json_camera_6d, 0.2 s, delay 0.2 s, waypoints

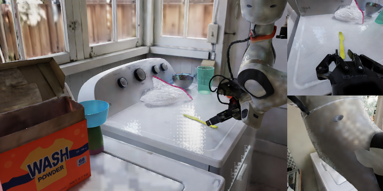R 272 101 996, -50 40 76, 76 -22 61, 43. Camera 462, 0 -94 -34
{"arm": {"position": [0.272, 0.101, 0.996], "rotation": [-0.416, -0.888, 0.194, 0.757, -0.220, 0.615], "gripper": 0.043}}

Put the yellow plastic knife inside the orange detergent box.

{"arm": {"position": [0.270, 0.123, 1.008], "rotation": [-0.422, -0.885, 0.195, 0.757, -0.226, 0.613], "gripper": 0.044}}
